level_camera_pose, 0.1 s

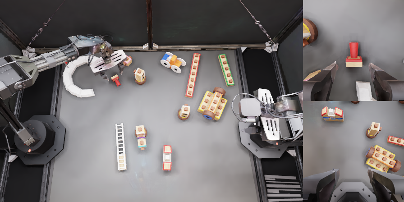R 290 690 156, -43 90 -1, -2 0 100, 51. L -174 878 411, 4 100 -5, -87 1 -50, 56. Camera 925, -1 95 31, 100 1 0
R572672289457590499498500600051 L456719353504600495413501450056

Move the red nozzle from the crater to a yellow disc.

L455723353502600494413499451056
